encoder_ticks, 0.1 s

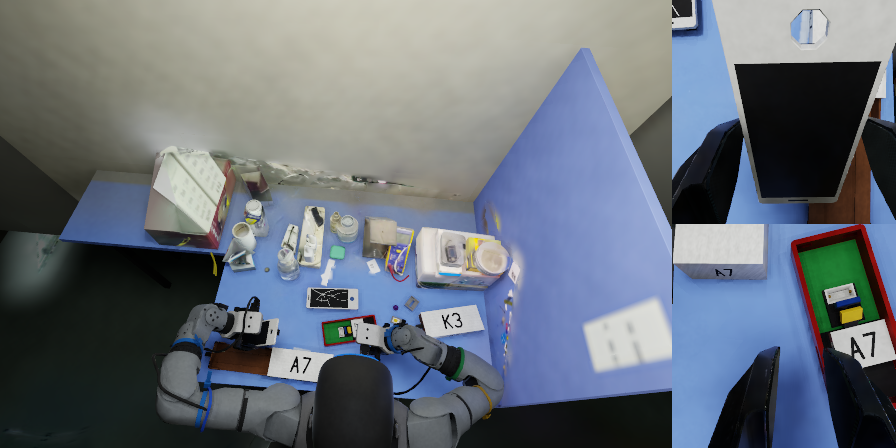R joints -40 -52 45 -41 35 59 33, 183 -34 80, 3 59 -81, 100 -5 0, 24. L joints -50 111 -76 0 -43 -25 -66, 180 245 123, 0 -55 -83, -100 0 -1, 64. Camera 6 42 1026, 50 2 -87, 8 -100 2
1590,1451,2563,1581,2447,2721,2425,24,1482,3311,1187,2049,1556,1768,1301,64

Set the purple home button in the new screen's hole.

1553,1426,2558,1625,2443,2708,2467,24,1481,3309,1180,2059,1518,1737,1302,52
